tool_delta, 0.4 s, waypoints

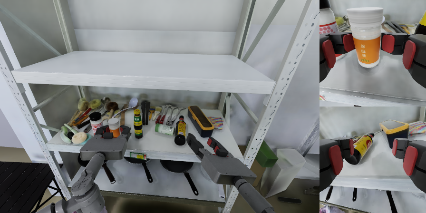R 220 551 611, -21 20 96, 94 31 14, 106. L -244 563 717, -2 25 97, 100 5 1, 28. Base. Camera 623, 1 50 87, 100 -1 0

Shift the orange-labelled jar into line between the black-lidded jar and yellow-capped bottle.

R500500500500501499500 L503501504512500497490 B500500500
